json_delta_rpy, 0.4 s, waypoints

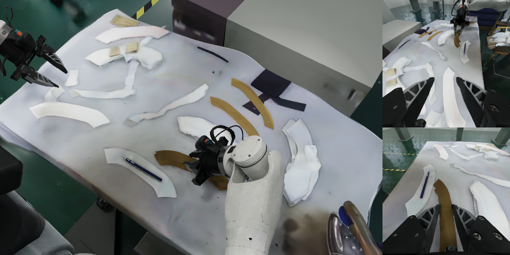R 413 -82 43, -5 72 -69, 100 7 0, 28. L 368 337 151, 23 -69 -68, -95 -31 0, 50. Camera 43 -345 945, 43 31 -85, 58 -82 0

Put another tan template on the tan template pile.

{"right": {"position": {"x": 2.0, "y": 5.4, "z": -19.8}, "rotation": {"roll": -0.3, "pitch": 0.4, "yaw": 0.5}, "grip": 0.17}, "left": {"position": {"x": -0.1, "y": 0.0, "z": 0.0}}}
